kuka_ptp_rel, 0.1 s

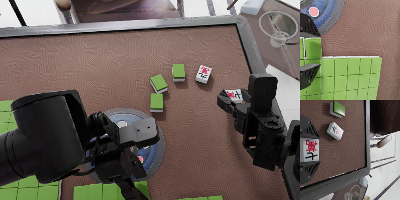R joints -38 -60 62 -116 -86 11 -53, 548 -232 61, 80 0 -60, -1 -100 0, 49. L joints -69 43 -75 -122 44 76 -46, 314 38 55, -21 -34 -92, -97 -2 23, 56. Camera 161 28 752, 49 -3 -87, -7 -100 0

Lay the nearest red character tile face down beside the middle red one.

R: PTP_REL {A1 0.04, A2 0.05, A3 0.05, A4 0.07, A5 -0.01, A6 0.03, A7 0.02}
R: GRIP(4.6)
L: PTP_REL {A1 -1.02, A2 0.20, A3 -1.16, A4 0.50, A5 2.16, A6 -0.82, A7 1.48}
L: GRIP(57.3)
